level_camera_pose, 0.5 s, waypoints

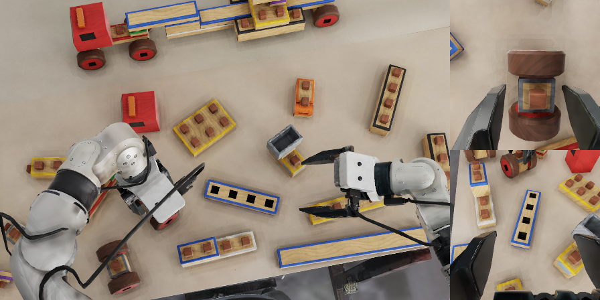R 129 822 214, -86 50 5, 2 -6 100, 69. L -114 880 202, 18 95 -25, -78 -1 -62, 47. Camera 929, 0 95 32, 100 0 0
R532705303414550505502494600069 L471720300518595475422499438047

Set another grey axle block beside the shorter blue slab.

R532705303414550505502493600070 L470713302517596476423498436048
